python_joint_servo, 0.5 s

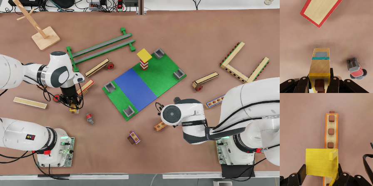R joints 84 3 -9 -152 -23 149 152, 127 -143 60, 16 -14 -98, -82 -57 -5, 64. L joints -10 -7 -13 -163 -12 127 -8, 191 417 69, -50 3 -87, -7 -100 0, 32. Camera -87 15 1036, 35 1 -94, -1 -100 -1
right.servo_j([1.466, 0.045, -0.149, -2.649, -0.393, 2.597, 2.659])
right.gripper.move(0.064)
left.servo_j([-0.182, -0.119, -0.219, -2.847, -0.201, 2.213, -0.146])
left.gripper.move(0.032)

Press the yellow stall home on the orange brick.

right.servo_j([1.497, 0.064, -0.136, -2.618, -0.495, 2.520, 2.798])
right.gripper.move(0.025)
left.gripper.move(0.000)
